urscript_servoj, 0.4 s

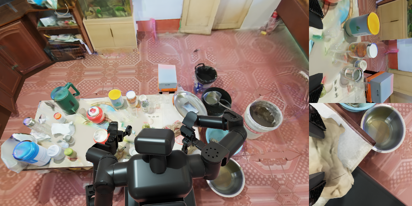R joints -69 -53 104 -107 47 -65 61, 198 -260 25, -24 -18 -95, -62 79 1, 65. L joints 22 17 18 -162 47 79 17, 368 211 223, 80 -16 -58, -19 -98 1, 82. Camera -123 16 1335, 50 -3 -87, -10 -100 -2
servoj([-1.2109, -0.9327, 1.8157, -1.8757, 0.8163, -1.1366, 1.0606]) # right
rq_move(54) # right
servoj([0.3755, 0.2927, 0.3075, -2.8241, 0.8242, 1.3785, 0.2984]) # left
rq_move(0) # left

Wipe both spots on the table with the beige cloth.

servoj([-1.2036, -0.9650, 1.8175, -1.8096, 0.6366, -0.9740, 1.1118]) # right
rq_move(59) # right
